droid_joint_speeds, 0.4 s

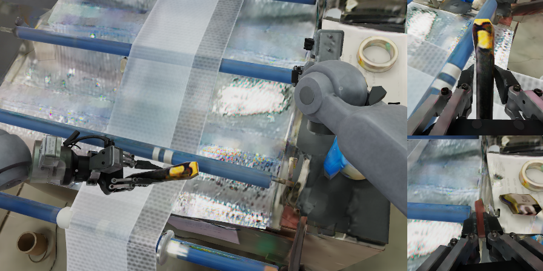R joints 45 40 -84 93 130 -26 41, 684 -223 127, 65 5 -76, 8 -100 0, 12. L joints -12 -16 53 -122 -61 25 29, 395 66 119, 23 -76 -61, -96 -28 -2, 27. Camera 196 -168 822, 39 20 -90, 19 -97 -13

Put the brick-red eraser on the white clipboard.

[-0.14, 0.18, -0.03, -0.51, -0.23, -0.03, -0.40, 1.00, 0.00, -0.40, -0.02, -0.06, -0.15, 0.25, -0.42, 1.00]
